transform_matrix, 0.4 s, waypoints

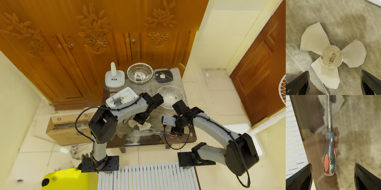R 164 -151 88, 7 30 -95, 98 -20 1, 58. L 246 35 110, 21 18 -96, 84 -54 8, 69. Camera -165 45 957, 56 -3 -83, -5 -100 0
right matrix: 0.188 0.980 0.067 0.164 0.931 -0.200 0.304 -0.151 0.311 0.006 -0.950 0.088; gripper: 0.058
left matrix: 0.508 0.836 0.206 0.246 0.820 -0.543 0.183 0.035 0.265 0.076 -0.961 0.110; gripper: 0.069

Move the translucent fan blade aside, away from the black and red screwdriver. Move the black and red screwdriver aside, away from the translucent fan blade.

right matrix: 0.165 0.984 0.063 0.163 0.928 -0.177 0.328 -0.145 0.334 0.004 -0.942 0.090; gripper: 0.057
left matrix: 0.507 0.839 0.196 0.242 0.823 -0.539 0.180 0.032 0.257 0.070 -0.964 0.106; gripper: 0.068
